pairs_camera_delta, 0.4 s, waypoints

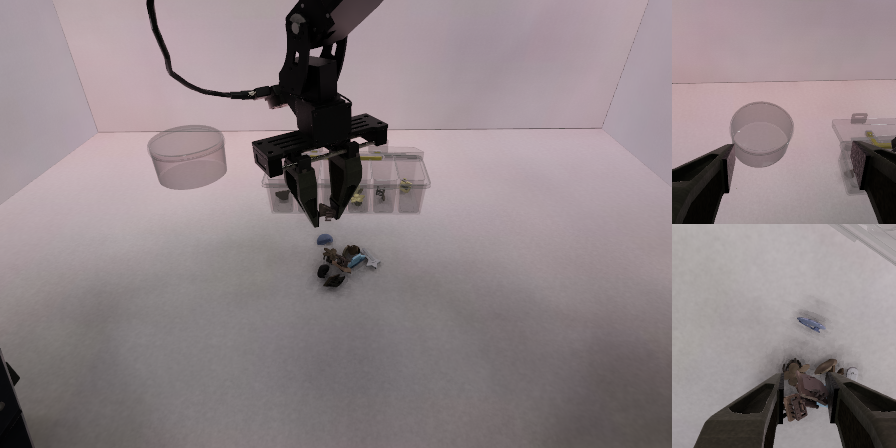R -11 -19 481, 3 82 58, 85 -32 41, 23. L -254 -217 304, 13 -19 97, 99 -3 -14, 69. Camera 337, -1 -81 -59

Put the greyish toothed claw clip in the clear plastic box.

R: position x=+1 y=-40 z=+31 rotation rx=+0.1 ry=-20.7 rz=-14.0 grip=-7 | L: position x=+0 y=+0 z=+0 rotation rx=+0.0 ry=+0.0 rz=+0.1
